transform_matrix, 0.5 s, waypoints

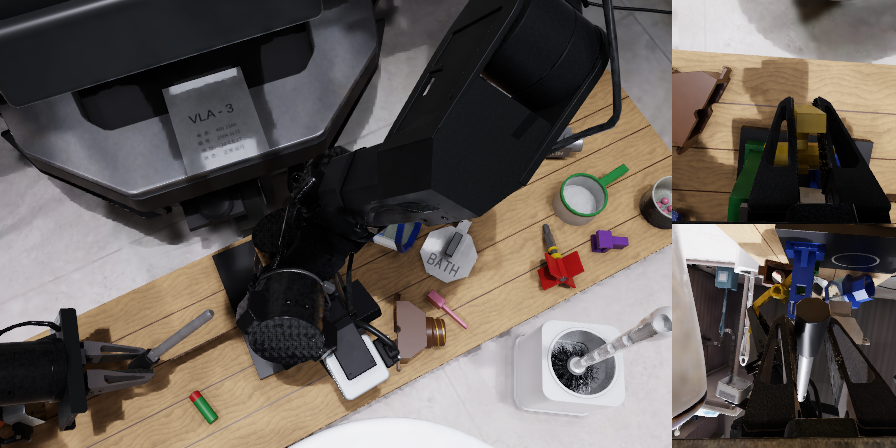R 268 -156 245, 13 82 -56, -99 4 -16, 17. L 340 41 242, 51 8 -86, 18 -98 2, 12. Camera 427 4 912, -33 12 -94, 34 94 0
right matrix: 0.103 -0.987 0.127 0.268 -0.576 0.045 0.816 -0.156 -0.811 -0.157 -0.564 0.245; gripper: 0.017
left matrix: 0.840 0.179 0.512 0.340 0.162 -0.984 0.079 0.041 0.517 0.016 -0.856 0.242; gripper: 0.012

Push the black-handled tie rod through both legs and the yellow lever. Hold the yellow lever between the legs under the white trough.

right matrix: 0.103 -0.987 0.127 0.267 -0.576 0.045 0.816 -0.156 -0.811 -0.158 -0.564 0.245; gripper: 0.000
left matrix: 0.853 0.136 0.504 0.330 0.120 -0.991 0.064 0.043 0.508 0.006 -0.862 0.239; gripper: 0.000
